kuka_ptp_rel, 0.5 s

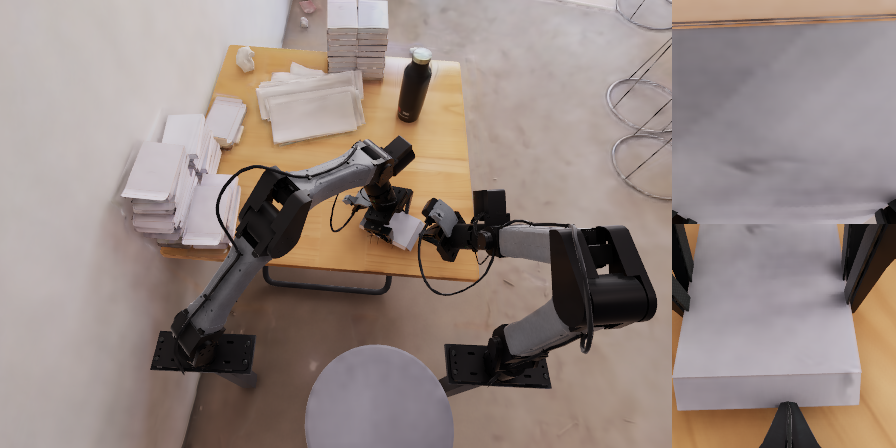R joints 7 91 31 1 -37 -44, 291 -173 33, 33 65 -68, 88 -47 -2, 0. L joints -45 142 120 -58 24 -109, 315 -105 35, -18 -40 -90, 89 -46 3, 86. Camera -143 26 867, 48 2 -88, 4 -100 0

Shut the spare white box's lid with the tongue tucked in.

R: PTP_REL {A1 2.05, A2 1.76, A3 0.56, A4 2.52, A5 1.20, A6 2.24}
L: PTP_REL {A1 0.04, A2 -0.84, A3 -1.28, A4 0.97, A5 -0.15, A6 0.00}
L: GRIP(83.7)
